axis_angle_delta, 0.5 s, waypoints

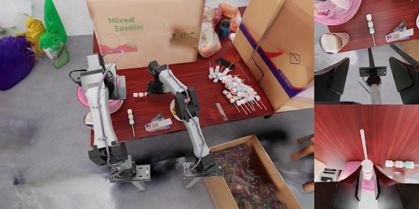R 464 79 751, 12 23 -97, -99 -2 -13, 22. L 275 226 986, 48 -3 -88, -2 -100 2, 87. Camera -174 36 1618, 54 -1 -84, -5 -100 -3

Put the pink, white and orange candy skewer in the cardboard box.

right position: -0.7 -0.8 2.6; rotation: 0.64 -0.60 0.49 0.8; gripper: 1.9
